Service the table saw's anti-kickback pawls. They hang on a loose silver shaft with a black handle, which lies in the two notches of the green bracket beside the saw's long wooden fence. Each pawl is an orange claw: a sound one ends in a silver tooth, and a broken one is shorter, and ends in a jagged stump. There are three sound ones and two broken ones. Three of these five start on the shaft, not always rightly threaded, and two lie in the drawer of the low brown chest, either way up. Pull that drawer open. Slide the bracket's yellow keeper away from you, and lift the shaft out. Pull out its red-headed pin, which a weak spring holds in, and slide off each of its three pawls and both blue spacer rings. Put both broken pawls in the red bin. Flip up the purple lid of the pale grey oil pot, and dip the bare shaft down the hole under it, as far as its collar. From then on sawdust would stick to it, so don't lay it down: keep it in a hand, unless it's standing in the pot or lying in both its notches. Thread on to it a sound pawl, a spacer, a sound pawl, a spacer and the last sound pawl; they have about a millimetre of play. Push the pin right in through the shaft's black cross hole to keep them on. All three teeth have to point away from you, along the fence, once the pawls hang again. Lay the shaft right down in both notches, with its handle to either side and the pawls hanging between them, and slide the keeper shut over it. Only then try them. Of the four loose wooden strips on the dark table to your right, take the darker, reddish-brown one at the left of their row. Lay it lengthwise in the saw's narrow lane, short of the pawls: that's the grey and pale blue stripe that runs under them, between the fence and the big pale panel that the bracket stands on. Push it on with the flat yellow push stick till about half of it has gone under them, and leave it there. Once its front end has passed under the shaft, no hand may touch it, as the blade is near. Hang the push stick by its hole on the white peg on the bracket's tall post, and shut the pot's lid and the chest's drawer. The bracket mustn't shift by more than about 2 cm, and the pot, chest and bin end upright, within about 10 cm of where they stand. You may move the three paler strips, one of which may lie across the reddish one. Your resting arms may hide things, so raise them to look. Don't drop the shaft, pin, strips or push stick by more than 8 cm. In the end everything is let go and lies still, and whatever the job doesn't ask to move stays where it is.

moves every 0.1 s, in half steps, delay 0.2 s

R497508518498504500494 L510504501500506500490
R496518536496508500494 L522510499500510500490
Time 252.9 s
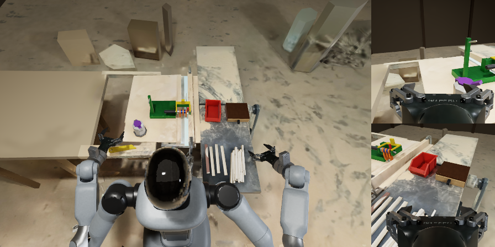C559 R607763370469559575592499539102e605728229 L404762397521527594597502477102e394769240

R482536577494514500481e555478551 L540522498498520500469e454458496
R478550609490520499484e580474584 L556528497496528498475e440446501
R467568620486522499472 L558536497496530498460
R469568631486524499480 L558534497496530498472
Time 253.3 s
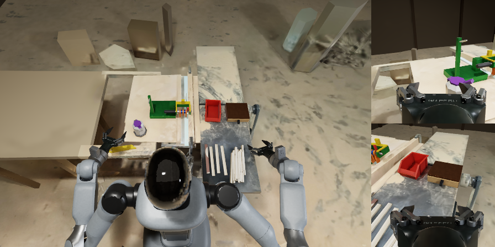C559 R609766379476560576595499531094e610727233 L409763397529526592595502470086e390766240

R469564629486522499473e583460663 L560534497496530500460
R475560623488520497482e569434674 L560530499498530500471e450474537
R485556597488518497480 L550528499498528498468e456478538
R488548575490514497488 L540526498498522498481
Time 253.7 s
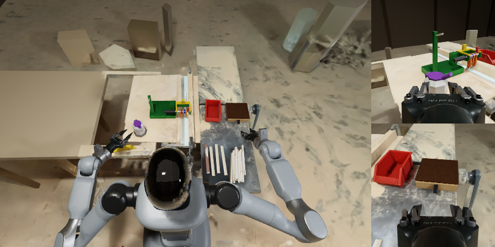C559 R603780408491568573599501511058e629722264 L424769396551528581585500447033e379760245

R495530550494510498490 L526518501498514500482
R496522532496506498495 L518510501498510500491
R501512514 L508504500
R502506504
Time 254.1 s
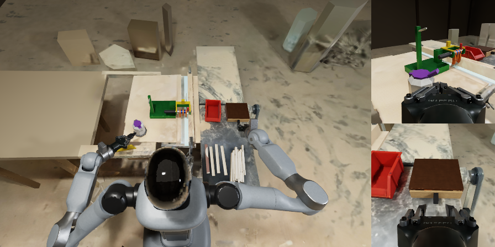C559 R600787421498571570600501502042e634714286 L431774396562528573577499436002e373757251

R504504498
R502504498
R502502498
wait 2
R501512510 L511498515
R501522520 L523498527
R500538532 L524494537
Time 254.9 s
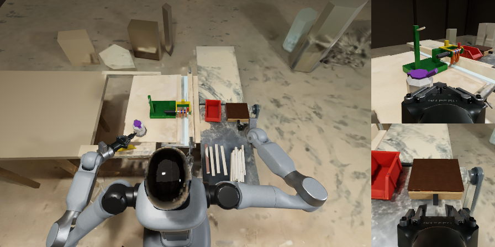C559 R600788423500572570600500501040e634713290 L433774397563528572575499434000e372757253

R500544540 L524494541
R502538532 L510490531
R503526520 L497490520
R504514508 L483474523
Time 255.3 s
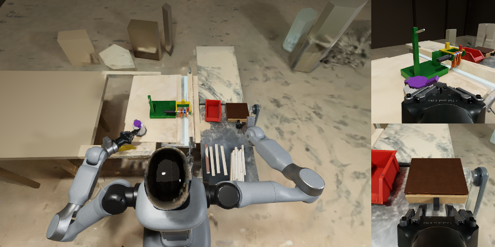C559 R600795430499571570600500500040e634711298 L438773403564528572575498434000e369758261

R500506502 L478458529
R500502500500500500483 L474452533
R500502500500500500483 L474458531
R500502500500500500464 L479472525e477470521
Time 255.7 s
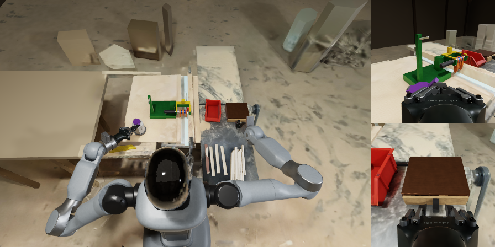C559 R600797432500572570600500500038e634710302 L436767408564528571575498434000e366757266

R500502500500500500473 L487484517e477468515
R500502500498500500485 L483490523
R500502500498500500486 L474486533
R500502500500500500486 L476486531
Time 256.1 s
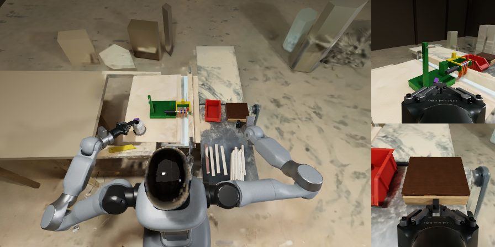C559 R600797432500572570600500500014e634710302 L433761412564528572575498434000e362752271

R500502500500500500486 L483494521
L481500527e481468521
L472500541e476460533
L470504538
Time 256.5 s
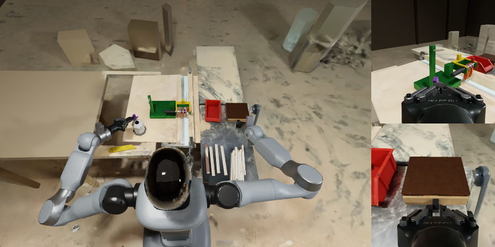C559 R600797432500572570600500500014e634710302 L429759417564528572575498434000e359749276

L476508529
L489506513
L494502506
hold
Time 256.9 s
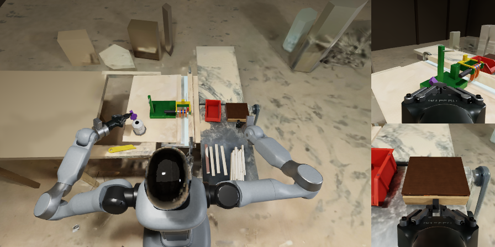C559 R600797432500572570600500500014e634710302 L425759424564528572575499434000e356744281

hold
R499502482 L507488488
R500502462 L515476477
R499502436 L545456454497504510500
R500502422 L567442438493508522500
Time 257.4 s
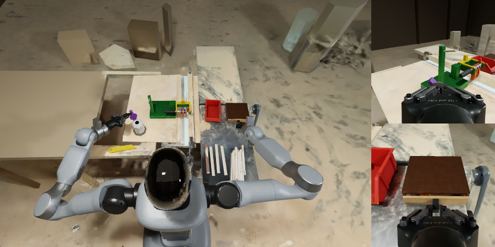C559 R600797430500572570600500500014e634711299 L425758423563528572575498434000e356743281

R499500416 L594440435490518538500e464402534
R499500416 L601456443485524549500e454338574
R500500434 L602476469487524551514
R499500452 L597486493491522548507
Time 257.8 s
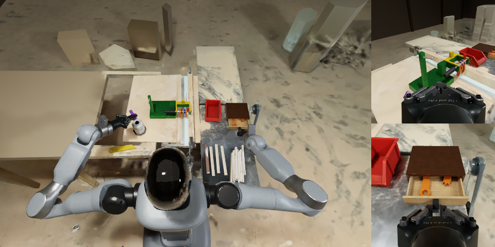C559 R600797415500572570600500500014e634715284 L439749412561546564570507429000e354730284

R499500474 L592508531498524544507
R499500486 L593520563502524538500
R500500494500500500505 L594530585502522534510e632328651
L599526595504524532509e650370646
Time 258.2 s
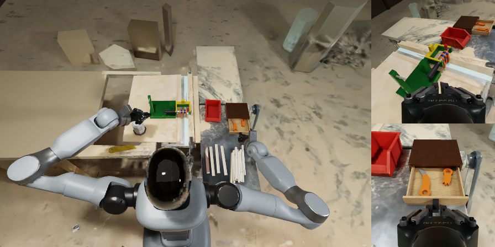C559 R600797407500572570600500500014e633717274 L460747413553567552551523417007e358684309

R500500498500500500526 L597526601506524534514
R500500500500500500526 L599526601504522532510
R500500500500500500520e502490504 L595520597506522528512
R498498500500500500506e502488504 L585516593507520526508
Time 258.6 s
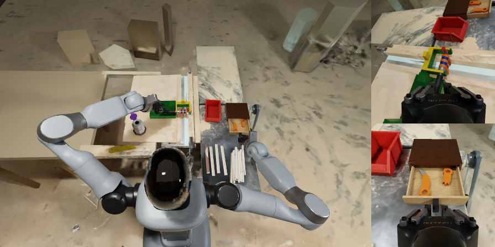C559 R601797406500572570600500500026e632717273 L480753430544578544528535411020e387659337

L568512576505514522509e619498559
L557506563505512516506
L534504544503508510505
L518504529502504506500
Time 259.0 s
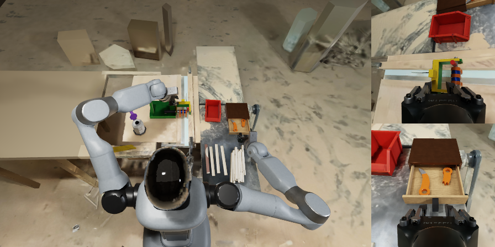C559 R601797406500572569600500500039e633716274 L496757444536584541510540409031e412656353

L507502516
L502502506
hold
hold
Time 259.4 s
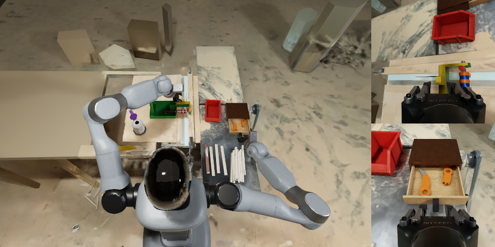C559 R600797406500572569600500500039e633716274 L501757450533585541504542409035e421658357

hold
L500516504
L501530510
L505548516
L507556520
L505550522e500544530
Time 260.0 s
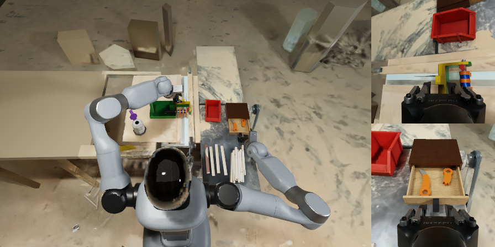C559 R600797406500572569600500500039e633716274 L502762452533585541504542409035e422660359

L503534524e497542526
L504512528
L502502532
L500496536
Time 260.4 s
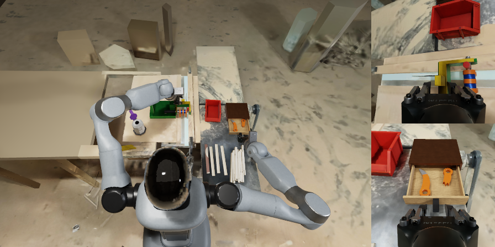C559 R600797406500572569600500500039e633716274 L502770456533585541503542409035e423667364

L498498536
L498498532e499526514
L498498528e495526514
L499498516
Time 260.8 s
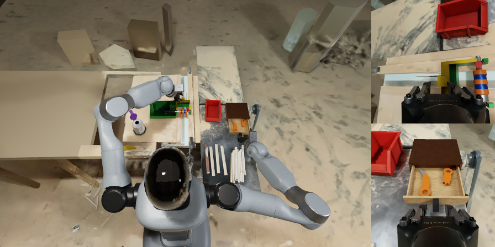C559 R600797406500572569600500500039e633716274 L503771462533585540503542409036e425670366

L500496508
L500496502
hold
hold
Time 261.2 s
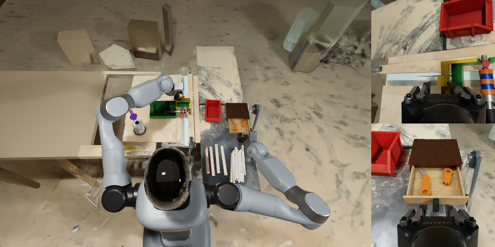C559 R600797406500572569600500500039e633716274 L502771464533585541504542409036e424673367

hold
L484492497
L468488490
L450486467492500500500
L441492443486500501500
L442498419476500501500
L449508399468500498500e447488475
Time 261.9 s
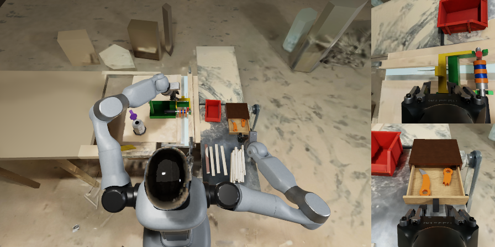C559 R600797406500572569600500500039e633716274 L495768460533586538504539408036e418671364

L463518414472500498500e459496484
L472524432478502499500
L494540458486502499500
L505554480492500500500
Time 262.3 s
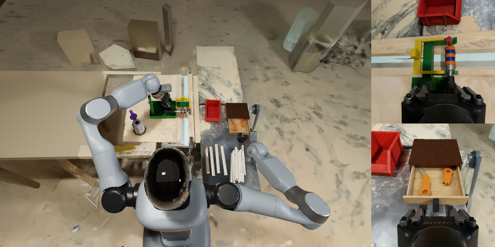C559 R600797406500572569600500500039e633716274 L485770443533592521504521402036e409668360

L518566493
L522564501
L516546505
L512530503
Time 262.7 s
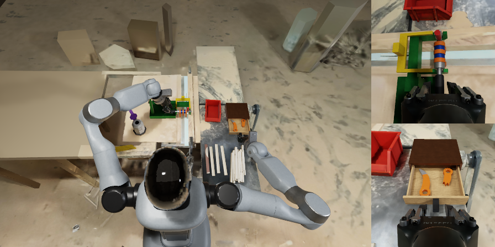C559 R600797406500572569600500500039e633716274 L486780440533593517504516401036e410672363

L508512502500500500464
L504506500498500500464
L502500500500500500475
L502500500500500500480
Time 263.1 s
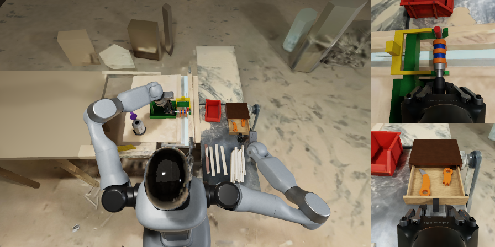C559 R600797406500572569600500500039e633716274 L488785441533593516504516401022e412675365

L502502498500500500480
L502502498500500500480
hold
R500482500 L502488498
R500464500 L502476500
R488428503504490500500 L502458500
R474404505508482500500 L504448500
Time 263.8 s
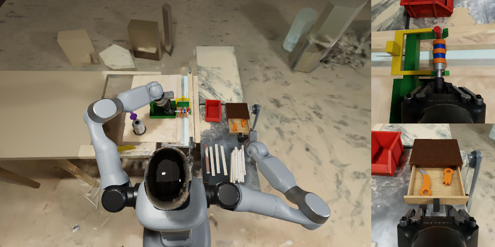C559 R600795406500572569600500500039e632716273 L488785440533593516504516401020e412674365

R443402509516466503500 L505436484
R417416508522450503500 L504434470
R400430505524440503500e498484492 L508436454500500496490
R392432506526434505500e505478514 L511440445500502494490
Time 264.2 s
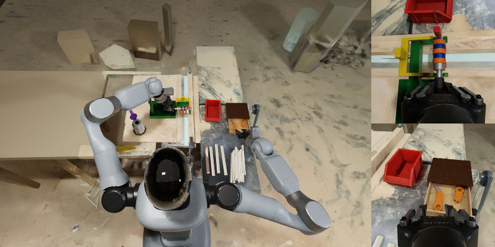C559 R590778407484567573598501521039e631718268 L487774439533593517504516401020e411669361

R390440504524430503500 L517460449505508486490
R394440506524432503500 L524478457509510478490e454486467
R389438508526432505496 L532504458512514469490e437514475
R389436510526432503500 L538516458514518461490
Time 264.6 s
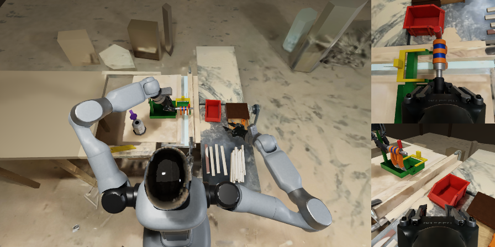C559 R565764407446552566576496565039e632715273 L490764430540590519503519402021e402664354

R397442510524436503500 L536528458512518459490
R405444511524440503500 L538526460512518461490
R427458510520452501500 L534516470512514469490
R441466511516462501500 L525514475509512474490
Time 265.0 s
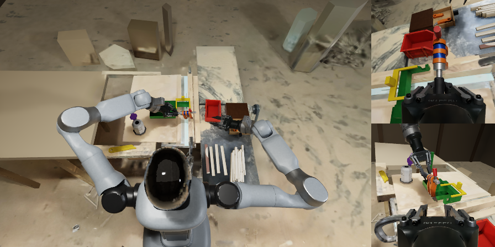C559 R544752408419540543541485590036e634713291 L496766425562576521498529404021e390671351

R463478510510476501500 L519508483505508482490
R477484509506486500500 L511506491503504490490
R494492506502494500500 L508498496
R500496504 L504498498
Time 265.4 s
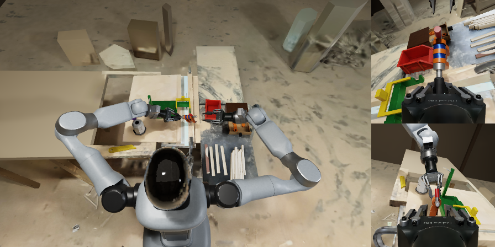C559 R530745409409535522513475596036e633710309 L501769420577561520496536407021e383680351

R504500502 L504498498
L504498498
hold
hold
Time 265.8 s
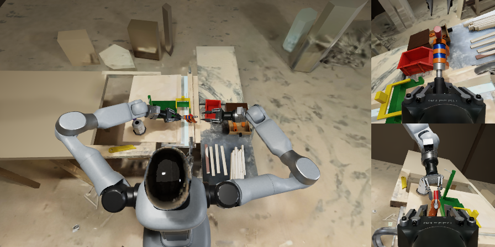C559 R529744409409535520511474596036e632710311 L502769420578560520496537407021e383680351

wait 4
R482498503
R462498504
R436506505
R426512506
R442516503
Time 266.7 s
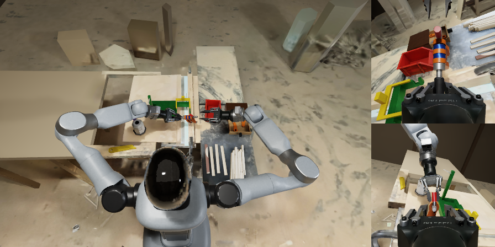C559 R525744411409535521512474596036e632710313 L502769419578560520496537407021e383680351

R462516500
R484512501498502500464
R492508498498502500464
R496506496500500500475
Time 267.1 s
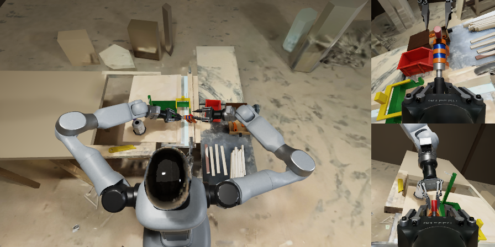C559 R515745412409535521512474596031e630709319 L502769419578560520496537407021e383680351

R498504498500500500488
R498504498498500498488
R498504498498500498488
R498504498
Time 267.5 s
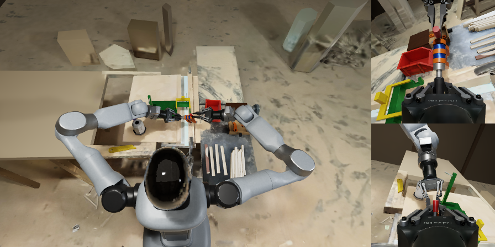C559 R515745412409535521513474596012e630709319 L502769419578560520496537407021e383680351

R500504498
R500504498
R498504498
R498504498
R500504498
R500504498
R498504498
R498504498
R498504498
R500504498
R500504498
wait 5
R492490496
R484478493
R476458491
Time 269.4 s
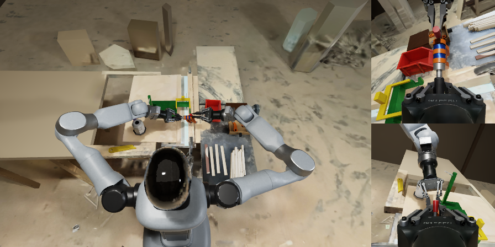C559 R515746412409535521513474596012e630709320 L502769419578560520496537407021e383680351

R471444488
R491436483
R517436483
R537450486502500498490
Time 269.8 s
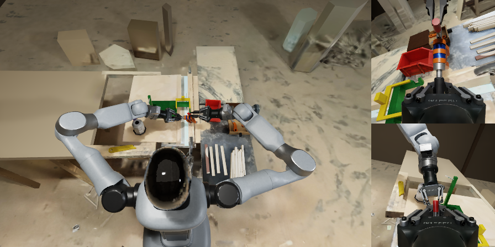C559 R511739410409536521512475596012e630708319 L502769419578560520496537407021e383680351

R539466486500500494490
R538510492495502482490
R538546498494502470490
R542590498488500455490
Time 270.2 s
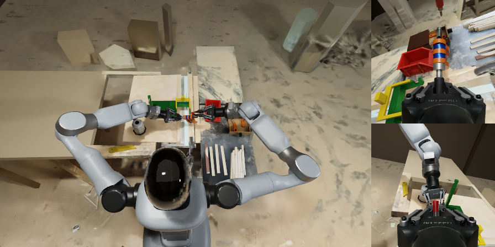C559 R518734406411541520510476597012e631707315 L502769419578560520496537407021e383680351

R546618498485498447490
R548628499483498443490
R550630499481500441490
R548630497481500441490
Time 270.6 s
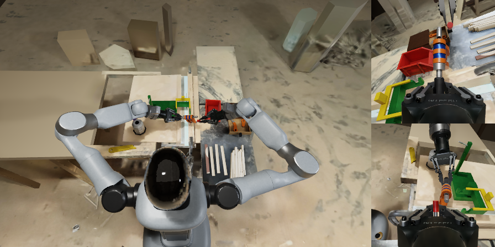C559 R528755405431571514503483598012e629704320 L502769419578560520496537407021e383680351

R546630496481498441490
R536618496485498453490
R526606497490498465490
R518588499493500482490
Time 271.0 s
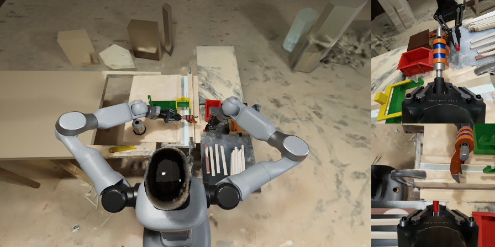C559 R538782404467594503498496600012e622699334 L502769419578560520496537407021e383680351

R506570498496500492490e478496529
R502548502e485490517
R500530502
R500512506500500500528
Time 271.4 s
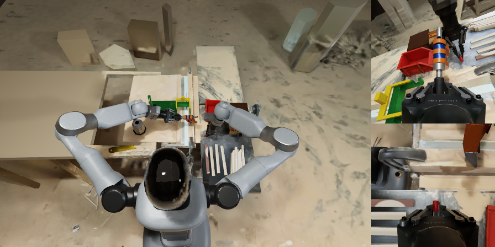C559 R541799404479598499498500600012e617698342 L502769419578560520496537407021e383680351

R498504504500500502528
R498502502500500502524
R498500502500500502508e496488502
Re496488502
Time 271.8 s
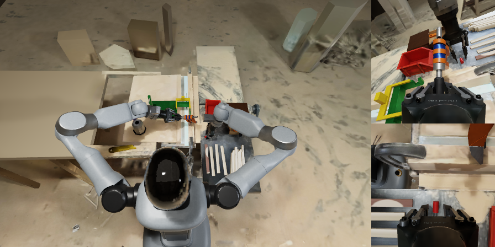C559 R541801404480598499497500600035e616698344 L502769419578560520496537407021e383680351

R500496506
R498496506
R498496504
R498498504
